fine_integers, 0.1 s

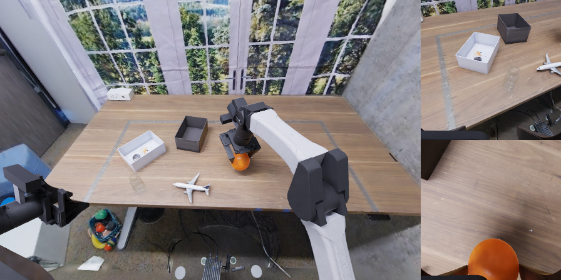R 456 -69 77, 30 8 -95, 36 -93 3, 73. L 248 439 133, 78 -38 -50, -43 -90 2, 73. Camera 17 32 637, 69 2 -72, 2 -100 -1
45630,-6871,7660,-30212,-5784,-4935,7284,24820,43877,13308,24764,-5441,14201,7324

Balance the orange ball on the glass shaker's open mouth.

48143,-356,12408,-28171,-7025,-10005,6959,24830,43899,13306,24773,-5457,14213,7400
